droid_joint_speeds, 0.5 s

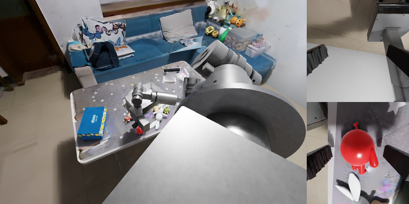R joints 117 -49 -118 -88 41 100 -38, 438 -415 34, 1 1 -100, 96 -28 0, 83. L joints 9 77 -138 13 42 119 -16, 542 450 161, -73 0 -68, 0 -100 0, 96. Torso joints 144. Base. Head -52 48. Camera 40 -49 918, 41 -53 -75, -80 -60 -1

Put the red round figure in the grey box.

[-0.01, 0.00, -0.01, 0.02, -0.01, -0.03, -0.01, 0.14, 0.00, 0.00, 0.00, 0.00, 0.00, 0.00, 0.00, 0.00, 0.000, 0.000, 0.000, 0.000, 0.00, 0.00]
